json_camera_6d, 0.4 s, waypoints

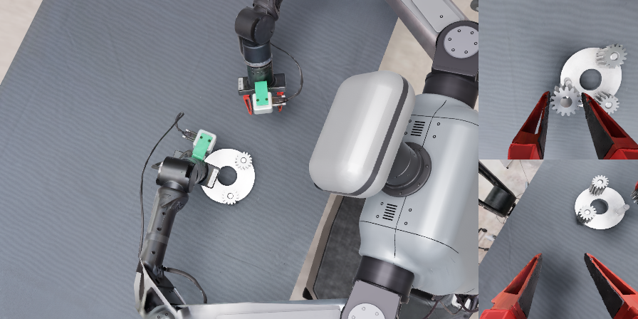R 61 -126 1315, 12 69 72, -99 9 8, 59. L -95 20 1316, 11 -5 99, 92 38 -8, 42. Camera 1376, 0 -17 -98
{"right": {"position": [0.061, -0.126, 1.315], "rotation": [0.005, 0.723, -0.691, -0.993, 0.087, 0.085], "gripper": 0.059}, "left": {"position": [-0.095, 0.020, 1.316], "rotation": [0.375, -0.923, -0.089, 0.921, 0.382, -0.082], "gripper": 0.042}}

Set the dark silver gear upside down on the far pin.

{"right": {"position": [0.074, -0.129, 1.320], "rotation": [0.153, 0.775, -0.614, -0.985, 0.166, -0.035], "gripper": 0.060}, "left": {"position": [-0.091, 0.017, 1.321], "rotation": [0.370, -0.924, -0.093, 0.923, 0.378, -0.078], "gripper": 0.000}}
